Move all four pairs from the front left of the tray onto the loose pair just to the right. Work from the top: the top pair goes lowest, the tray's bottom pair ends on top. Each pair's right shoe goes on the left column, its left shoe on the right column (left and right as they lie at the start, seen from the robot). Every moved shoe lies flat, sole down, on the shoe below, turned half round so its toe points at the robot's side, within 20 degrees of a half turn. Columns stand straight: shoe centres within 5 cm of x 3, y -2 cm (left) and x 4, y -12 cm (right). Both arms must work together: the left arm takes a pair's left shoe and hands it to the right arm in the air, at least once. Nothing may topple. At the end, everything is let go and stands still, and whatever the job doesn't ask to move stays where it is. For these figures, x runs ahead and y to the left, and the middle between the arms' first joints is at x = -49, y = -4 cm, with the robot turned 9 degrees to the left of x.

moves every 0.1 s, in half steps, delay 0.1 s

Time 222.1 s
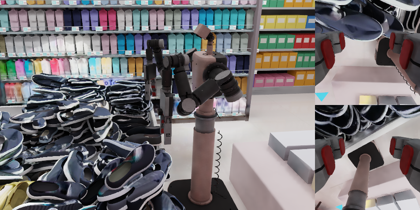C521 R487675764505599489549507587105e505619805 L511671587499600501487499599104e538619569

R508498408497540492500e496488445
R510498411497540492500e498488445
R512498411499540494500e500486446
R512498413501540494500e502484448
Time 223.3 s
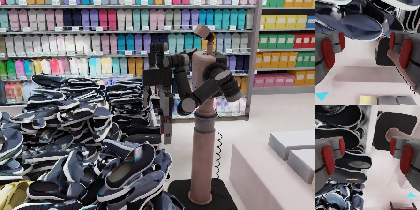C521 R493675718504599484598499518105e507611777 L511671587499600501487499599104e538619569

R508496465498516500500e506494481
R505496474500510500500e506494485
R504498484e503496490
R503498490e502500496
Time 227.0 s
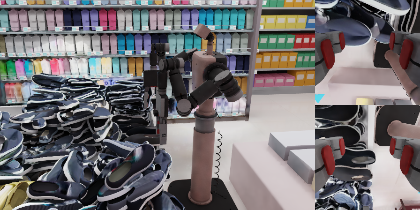C521 R494675713503599484600499509105e508610773 L504679601498600499486501599104e533624579

R501498494 L453550630497504512500e484532591
R501498494 L453540636498506518500e492528594
R502498496 L459528636500508520500e498524588
R503498494 L468514623502508518500e501516577
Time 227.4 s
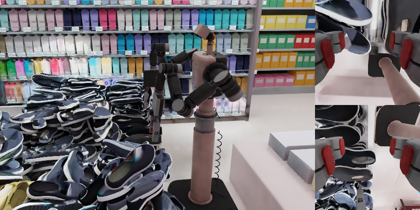C521 R494675713502599484600499509105e508610773 L492690633485599497489501599104e530631599

R501498494 L477504596504508517500e503512559
R501498494 L487500559503506510500e504508535
R501498494 L495500524e500500514
R503496494 L500500504
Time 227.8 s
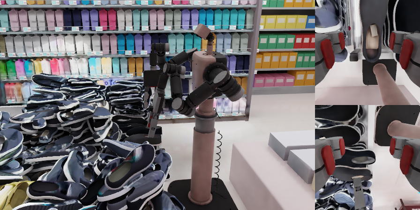C521 R494675713503599484600499509105e508610773 L488690647477597500493499600104e531633609

R502496496
R501498494
R501498494
R503498494
R501498494
R501498494
R502496496
R502496496
R501498494
R501498494
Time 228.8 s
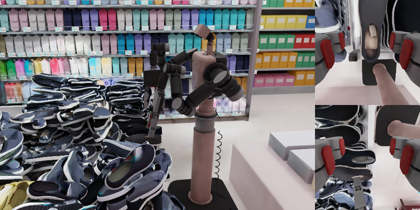C521 R494674712502599484600499509105e508610773 L488690647477597500493498600104e531633609

R503498494
R501498494
R501498494
R503498494
R503498494
R501496494
R500496496
R500498496
R503498494
R503498494
R501498494
R501496494
R501496494
R503498494
R503498494
R501498494
R500498496 L495510506500500500480
R503498494 L492518513500500498480
R503498494 L493520511
R501498494 L491520511
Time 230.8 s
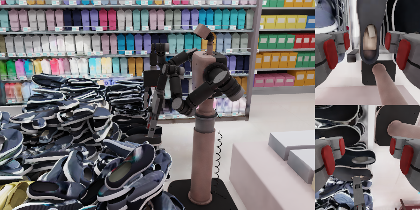C521 R494675712503599484600499509105e508610773 L487693649477597500493498600085e531634610

R501496494 L493524507e511520513
R503496494 L496524504e515526514
R502498496 L498526504
R500498496 L496526502
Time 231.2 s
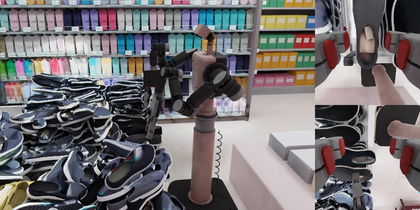C521 R494674712502599484600499509105e508610773 L485698650477597500493498600085e533637611

R501498494 L494526499
R503498494 L494526497
R501498494 L494526497e515524510
R501498494 L496526500e517526514
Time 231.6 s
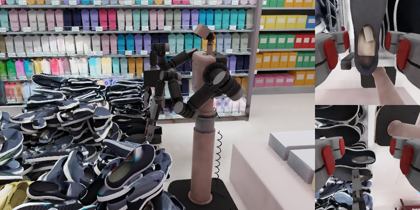C521 R494674712502599484600499509105e508610773 L483704650477597500493498600085e534639611

R503498494 L500514504500500500460
R503496494 L500502502500500500460
R501496494 L498500504500500500460
R501498494 L496498504500500500460
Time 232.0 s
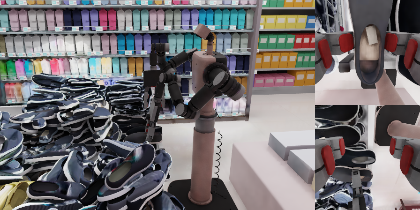C521 R494675713502599484600499508106e508610773 L484706650478597500493499600032e536642612

R503498494 L498498502500500500475
R502498496 L498498502500500500479e506506515
R500498496 L498500502500500500480e506506515
R501498494 L500500504500500500480
